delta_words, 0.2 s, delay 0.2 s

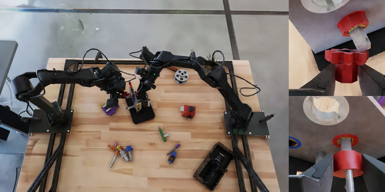R -30 943 441, -59 45 -67, -22 70 67, 26. L -112 957 431, 57 82 -5, -5 -3 -100, 20. Camera 1030, 0 91 41, 100 0 0

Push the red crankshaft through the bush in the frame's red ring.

R left 9 near 5 tipaway 1 ccw 1 tipleft 1 close 26 L right 6 up 6 away 2 tipaway 1 tipright 2 close 20
